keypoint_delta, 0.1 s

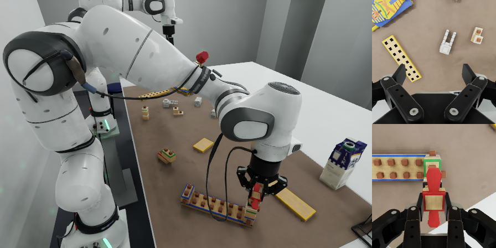R 211 504 400, 0 100 -1, 93 0 -36, 31. L -102 293 1341, 3 100 2, 22 1 -98, 88. Camera 647, 0 53 85, 100 0 0

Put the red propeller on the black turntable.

R499506500528499489470499512 L500500500501500496499500504
